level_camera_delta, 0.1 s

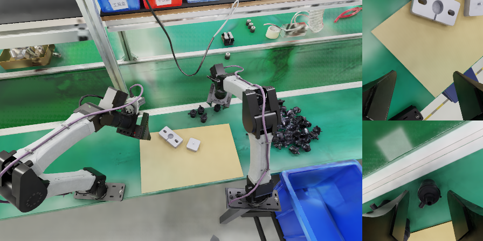R 180 804 624, 11 91 39, 95 1 -30, 58. L -174 699 394, 49 82 30, 83 -35 -43, 86. Camera 840, -1 83 55, 100 1 0

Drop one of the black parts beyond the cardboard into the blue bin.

R501508499499500499497 L500500500500500500501
